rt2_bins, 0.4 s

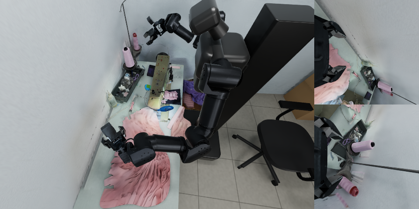R 462 -434 272, 76 31 -57, 37 -93 0, 107. L 495 407 240, 61 -56 -56, -67 -74 0, 90. Camera 207 638 955, 7 -53 -84, -99 -13 0

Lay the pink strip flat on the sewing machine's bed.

0 128 128 128 128 128 128 0 89 121 107 132 129 85 76
